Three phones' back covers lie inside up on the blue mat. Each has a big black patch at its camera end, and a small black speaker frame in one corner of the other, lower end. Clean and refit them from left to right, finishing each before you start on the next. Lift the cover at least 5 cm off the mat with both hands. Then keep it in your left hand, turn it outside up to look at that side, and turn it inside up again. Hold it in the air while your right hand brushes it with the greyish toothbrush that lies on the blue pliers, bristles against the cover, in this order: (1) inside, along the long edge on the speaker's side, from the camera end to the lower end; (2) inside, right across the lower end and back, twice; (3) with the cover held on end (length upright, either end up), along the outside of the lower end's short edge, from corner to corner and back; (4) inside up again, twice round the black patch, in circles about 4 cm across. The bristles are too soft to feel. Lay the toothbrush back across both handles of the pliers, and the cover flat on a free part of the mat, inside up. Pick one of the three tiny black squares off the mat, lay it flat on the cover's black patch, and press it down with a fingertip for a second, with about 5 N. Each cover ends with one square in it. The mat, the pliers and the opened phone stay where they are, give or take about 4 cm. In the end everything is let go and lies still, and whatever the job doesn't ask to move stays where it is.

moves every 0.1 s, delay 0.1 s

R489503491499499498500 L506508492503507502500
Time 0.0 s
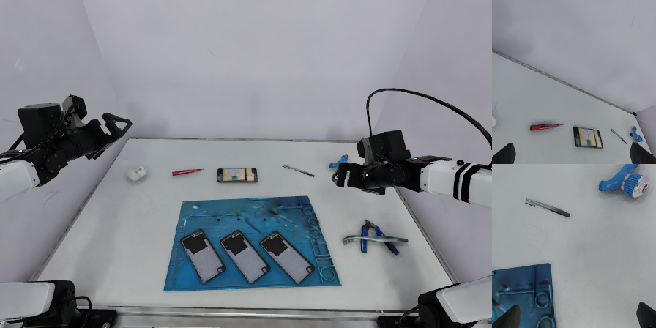C540 R579628385482575563597524498094 L415595396531530590578437494094

R477506481498499496500 L512515484505515504500
R467508475497497495500 L518522478507521506500
R464506473498496495500 L521518476510524507500
R480500482500500497500 L519504482512521506500
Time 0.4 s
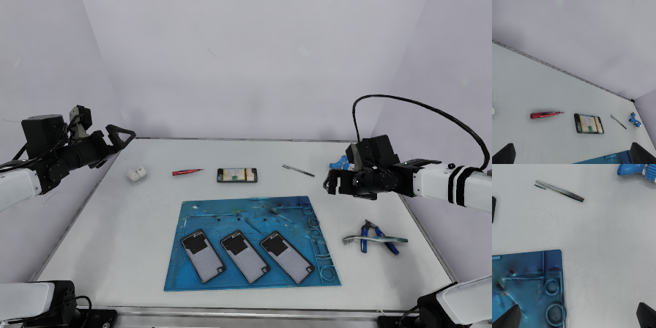C540 R570631379480578559598522504094 L418602392540532586578438487094

R481498485501501497500 L520503482513522506500
R478498486500501496500 L520507481514523506500
R481498489501501497500 L517508483511519506500
R476498487500500497500 L518511481511521506500
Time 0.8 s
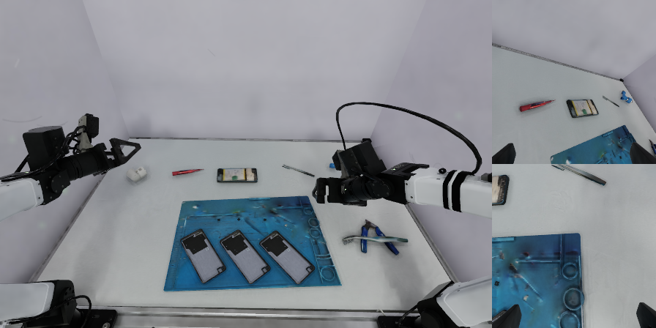C540 R561633373479580557598519509094 L422607387554528579576443469094

R475498488501500497500 L519511481512522506500
R480498492501501497500 L516511483510519505500
R473496490501499497500 L517516481509521505500
R471493491502500497500 L519515479510522506500
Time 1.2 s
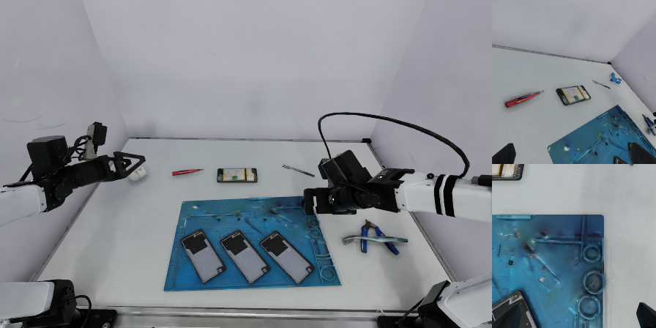C540 R552635366478582553598516515094 L427611382566526571571448452094

R476491496503501498500 L516512481510519505500
R472492492502500498500 L517516478509521505500
R471494491502500497500 L519518476510523505500
R477493495502501498500 L517516479508520504500
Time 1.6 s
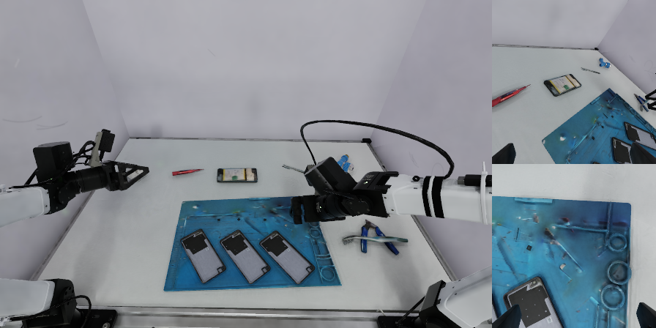C540 R544637361478583550597514520094 L431615378576525560564456437094

R471494492502499498500 L518518477508522504500
R471495490502499498500 L519517475508523504500
R475494494502500498500 L517514478507520504500
R470496491502499497500 L520515476507522504500
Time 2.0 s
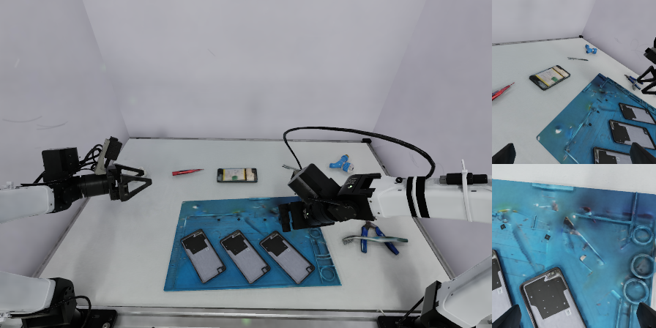C540 R535638356477585548596511525094 L434620373584525549555464425094

R469497489502499497500 L522514474508524504500
R474495493502500498500 L519511477507521503500
R471496490502498498500 L519515474506522503500
R471497489502498497500 L520517471506524503500
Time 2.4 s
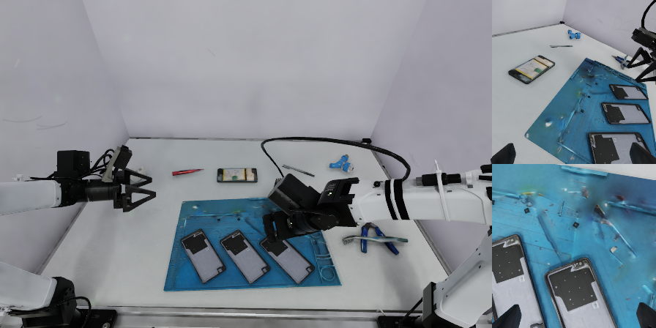C540 R525640350477587544595509531094 L438625369589528536543471414094

R474495494503499498500 L518512475506521501500
R471498490502498497500 L519514473505522501500
R469499488502498497500 L519515469506523501500
R474497493502499498500 L517510474505520500500
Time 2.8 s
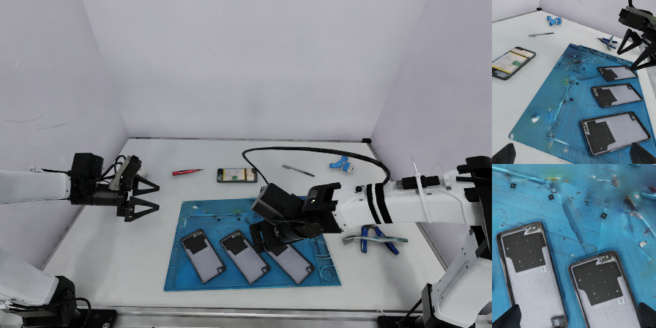C540 R516642345477588542593507537094 L442631364592532521529479407094

R470499489502498497500 L518512472505522500500
R471500488502498497500 L518513469505522501500
R474498491502499498500 L516509474504519500500
R471499488502498498500 L517512472504520501500
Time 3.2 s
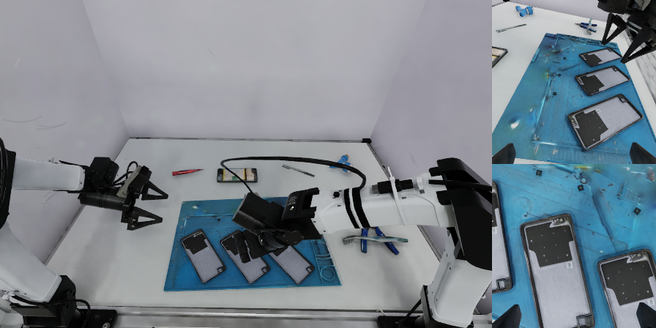C540 R507644340477589539591505542094 L447636359594535505510486402094

R470500487501498497500 L515515472504520502500
R473498492502498498500 L513513476503517502500
R470500488501497497500 L514516474503519504500
R471502485501497496500 L514516472503520505500
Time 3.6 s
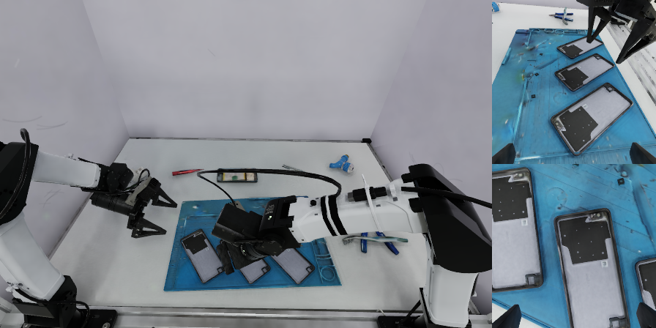C540 R498646335477590537588504547094 L451641354592538490493492401094

R474499489501498497500 L512512477503517504500
R473500487501498498500 L511514477502517504500
R478500489501498498500 L508513479501515503500
R476499491501498498500 L508513481501515503500
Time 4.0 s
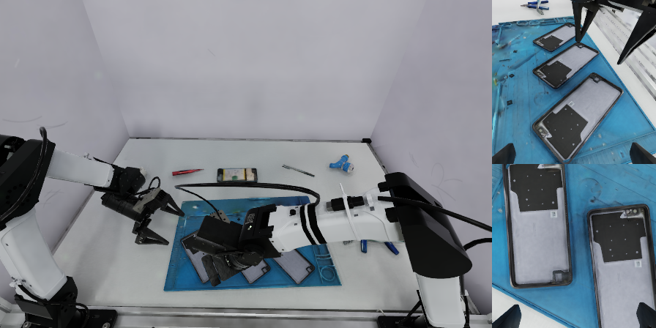C540 R489649330478591535586502551094 L454646349587543478477498403094

R478499492 L507511481499513503500
R486503494501498498500 L504510484499511503500
R492505497 L501509487499510503500
R495507500501499499500 L500508489498509502500
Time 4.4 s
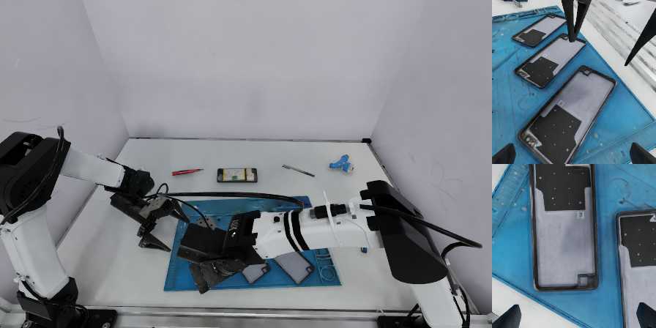C540 R483650327478591534584501554094 L456650346583547470465501406094

R494506500501499499500 L500508488497508502500
R493506500501498500500 L500506487497508502500
R492506500 L500505487497507502500
R490505500501497501500 L500505488496507502500
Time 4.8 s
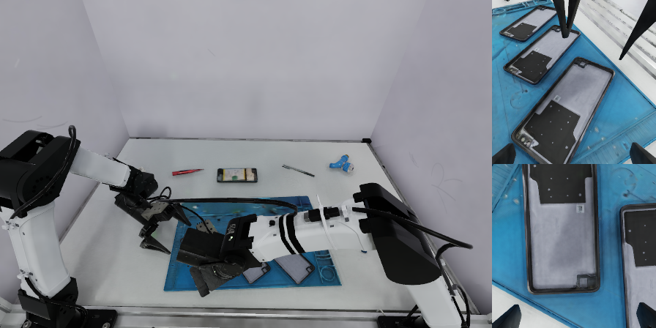C540 R484653327480592533584499554094 L456654346580550466459503409094

R491504500 L500504488496506502500
R492503499 L500502488495505501500
R493501500 L500499488495504501500
R493498500 L501497489494503500500
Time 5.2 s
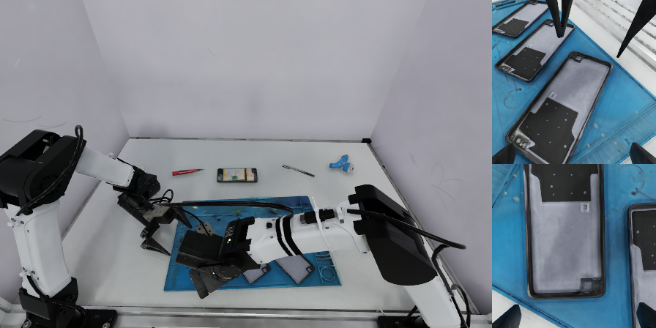C540 R483655326480592533584499555094 L456656346577552463455504411094

R493497500 L501497489494502500500
R494497500 L501497489493502501500
R494497500 L500497489493501501500
R494497500 L500497492495500500500
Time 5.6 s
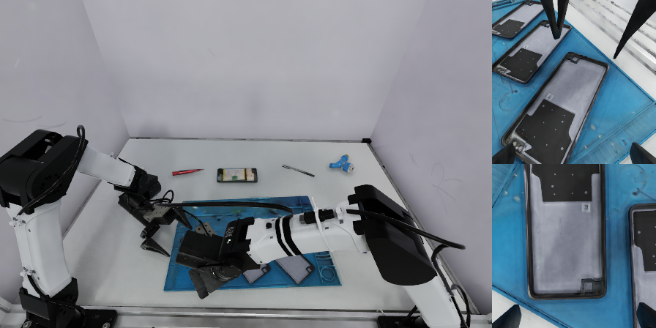C540 R483656326479592533583499555094 L456656345576551461453503412094

R494497500 L500498496497500500500
R495496501 L500498498
R498497501 L501499499
R500499502
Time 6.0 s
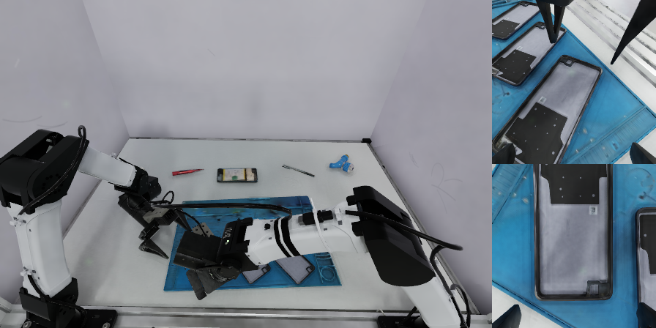C540 R481655326478592533582500557094 L456655343576551459453499412094

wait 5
R502500501
hold
hold
hold
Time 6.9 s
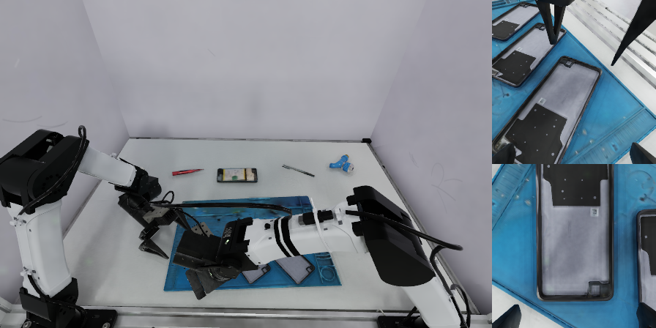C540 R481655326478592533582500557094 L456655343576550459453499412094

hold
hold
hold
R496503506500501500494
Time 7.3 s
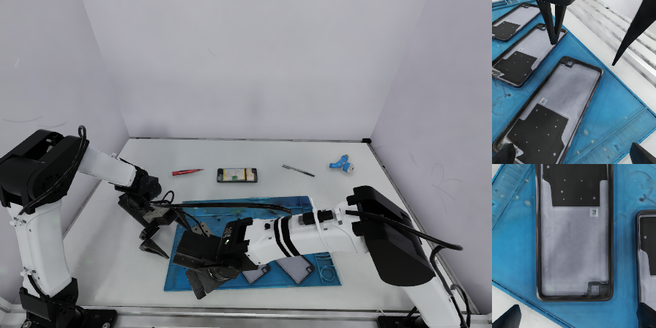C540 R481655326478592533582500557094 L456655343576550459453500412094

R492505510500501501494
R489506513500501501495
R488505512
R491505511
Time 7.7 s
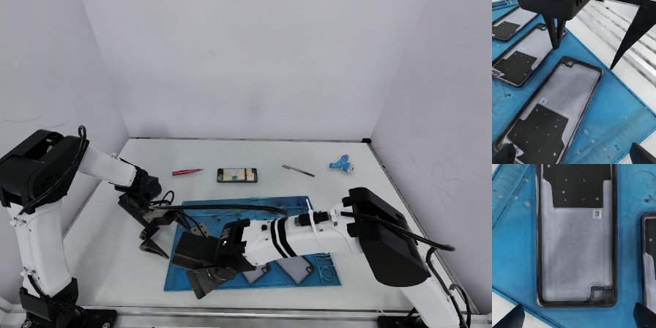C540 R480657327478592533583499556089 L456655343576550459453500412094

R494505508
R495506505
R496509503
R498511503
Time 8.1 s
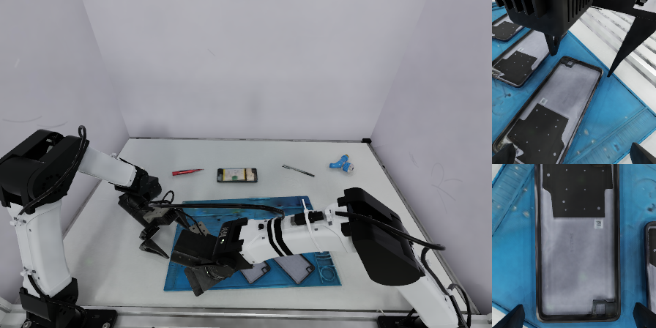C540 R478658328477591534583500556088 L456655343576550459453500412094

R500512501
R502512499
R504511499
R504511498
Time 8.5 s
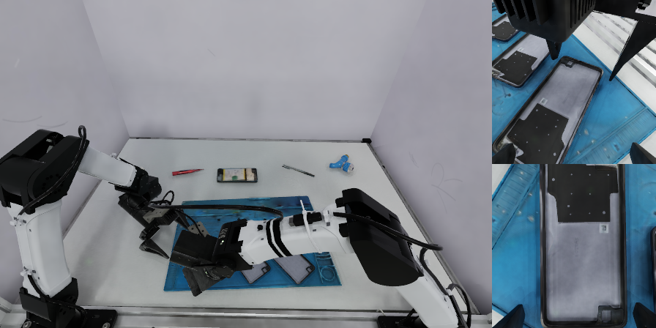C540 R477658329475591534583501556088 L456655343576550459453500412094

R504510499
R504510499
R504509499
R504509499
R504509499
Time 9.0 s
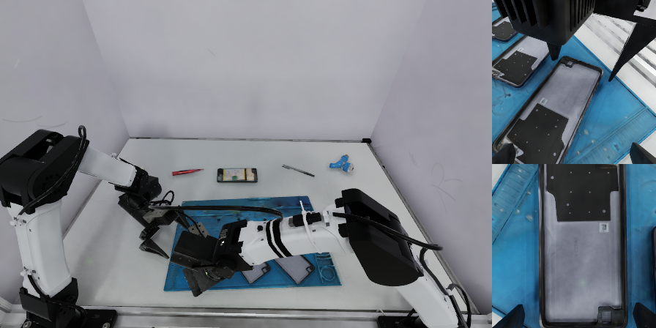C540 R477659329476591534583501556088 L456655343576550459453500412094

R503507499
R502503499
R501502499
hold
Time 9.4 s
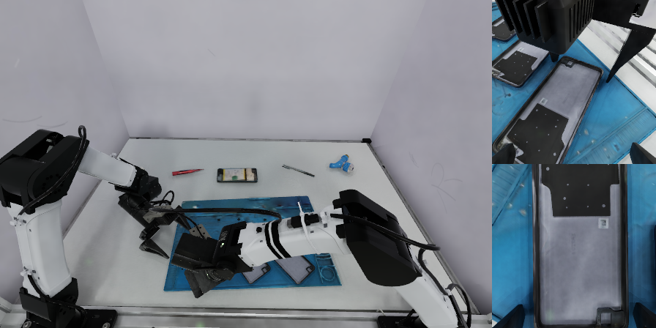C540 R478660328477591534583500556088 L456655343576550459453500412094

R501502499
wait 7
R501501499499500499481
R501502499499500499481
R502501500500500499487
R502501500500500499495
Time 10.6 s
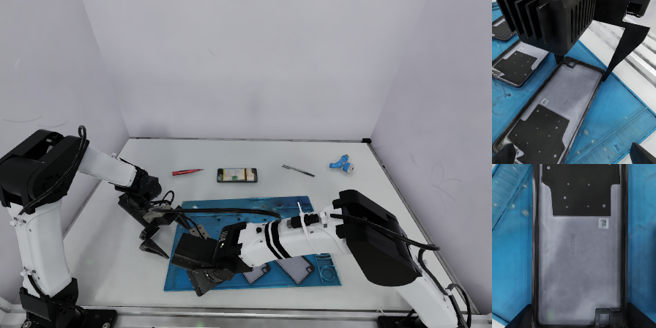C540 R478660328476591534583501556074 L456655343576550459453500412094

R502501500500500499495
R502501500500500499495
R501493499500492500505 L501502498
R499486498501485501500 L502505496
R500486496501478502500 L504506494499501500500
R501486493500474501500 L505506495
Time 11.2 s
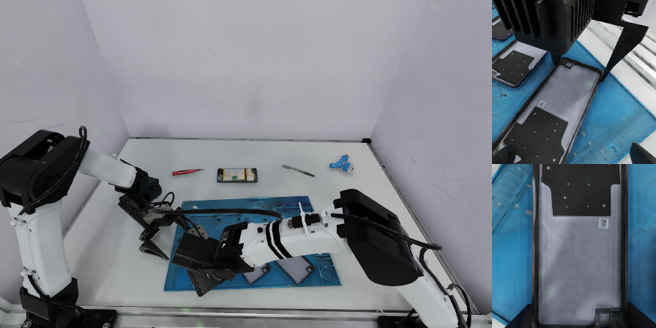C540 R477660329474591534580501560074 L456656342576550458452498412094

R505486491499474500500 L506505498
R507487489499475499500 L505505498501501499500
R507487488499475500500 L506504499
R507487488499475500500 L506504499501501498500
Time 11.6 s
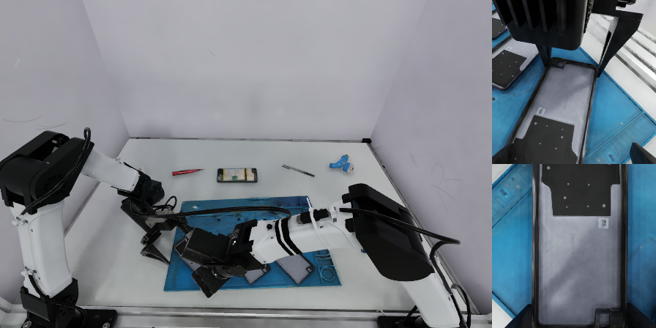C540 R479660328468590528566500575074 L458658340575550456451497413094

R507493489498481499500 L506504499
R507497491498488498500 L505503500502501498500
R508501492497493497500 L505503501
R509503492497496497500 L504502501
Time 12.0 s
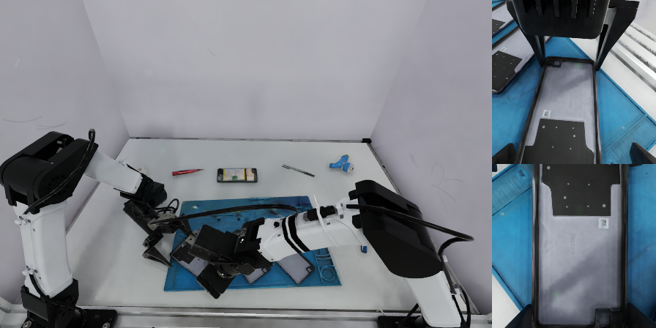C540 R480660327465590524556500583074 L459659339574550455450497414094

R509502492497496497500 L503504502
R509502492497497497500 L502506503
R509502492497497496500 L502508504502500498500
R509502492497497496500 L502509504
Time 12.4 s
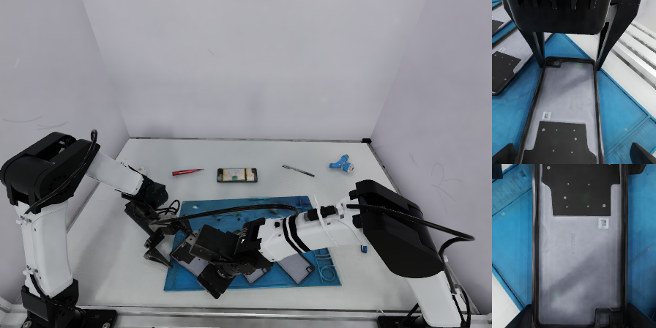C540 R480660327464590524555500583074 L459660338575549455449498414094

R509502492498496496500 L500510504
R509502493498497496500 L499509504502501500500
R509502493498497496500 L499505504
R509501494498497497500 L500503504
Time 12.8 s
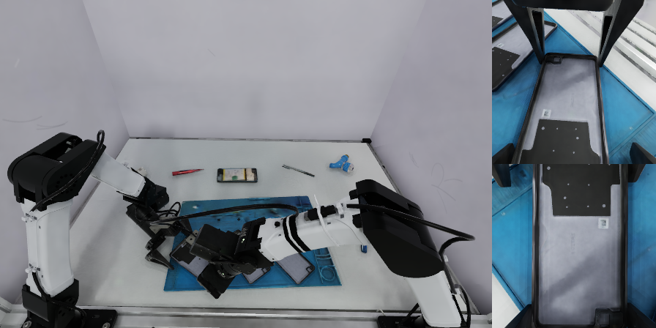C540 R480660327464590523555500583074 L460662338575548455450497414094

R509501495498498497500 L499503504503501501500
R508501496498498497500 L499503504503501501500
R505501497499499497500 L499503504503501501500
R503501498 L499503504503501501500
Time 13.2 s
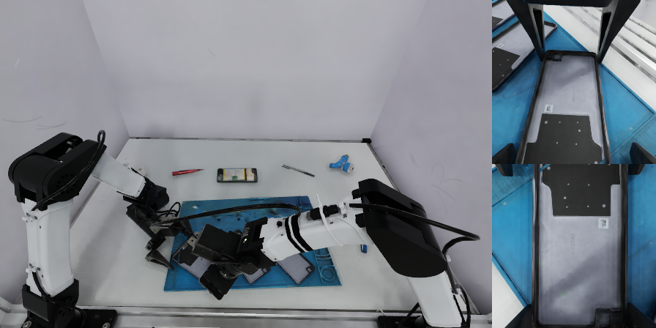C540 R482660326465591522553500585074 L460662338575548455450497414094

R502501499 L499503504503501501500
R502501499 L499503504
R502501499 L500502504
R502501499 L500502504
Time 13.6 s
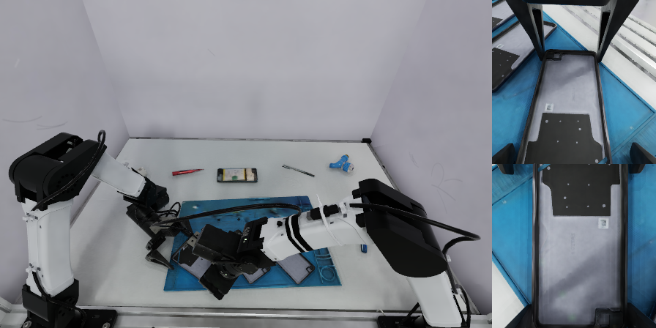C540 R482660326465591522553500585074 L460662339575548455449498414094

R502501499 L500502503
L500502503
L500502502
L500502502
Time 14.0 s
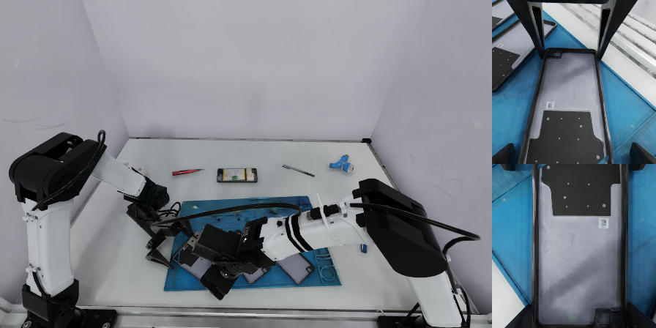C540 R482660326466591521553500585074 L460662339575549455449499414094

hold
hold
hold
hold
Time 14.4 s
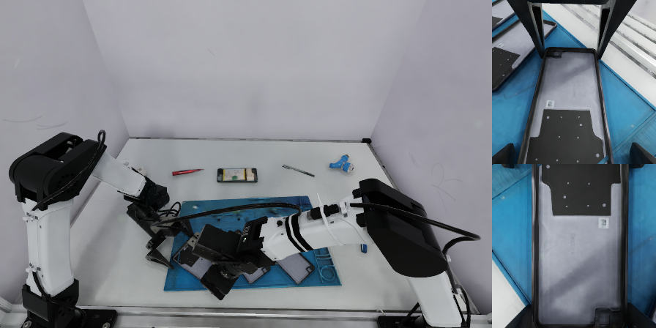C540 R482660326466592521553500585074 L460662339575549455449499414094

hold
L499501501500500500475
L500501501500500500475
L499501499500499500484
L498501496
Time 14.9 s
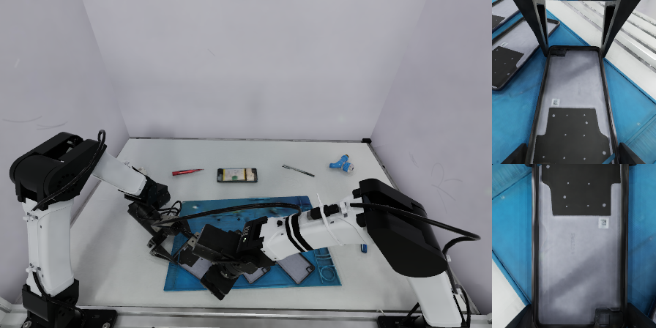C540 R483660326466592521553500585074 L460662340574550456449500414074

L498501496
L498501496
R499489500 L500490498499500500506
R499478500500501502500 L503480501
R504465499499501499500 L501464498497500501500
R508453498499500498500 L499449495496500501500
R502447500500500500500 L498444496497499500500
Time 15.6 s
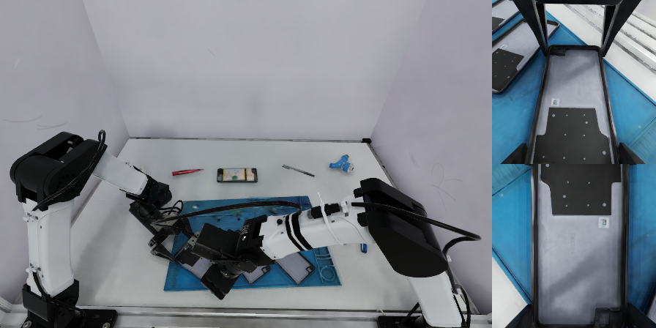C540 R483658325468593521554500584074 L461661340574550455448500415074

R497448501501499503500 L498447498499499499500
R496463501501499503500 L498463498
R496476501501499504500 L498475498
R496481501501499504500 L498482498
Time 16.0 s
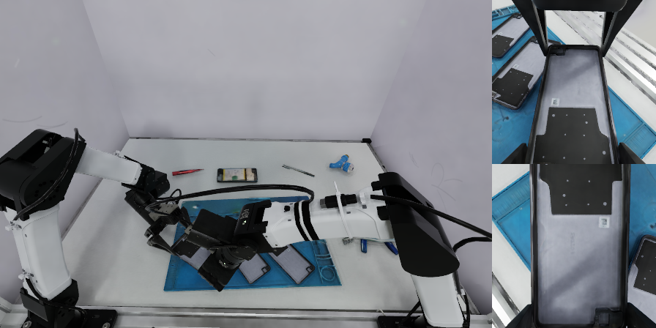C540 R483649326470593521554499584074 L461651341573551455447500415074

R496482501501499504500 L498483498
R496482501501499504500 L498483498
R496482501501499504500 L498483498
R496483501501499504500 L498484497
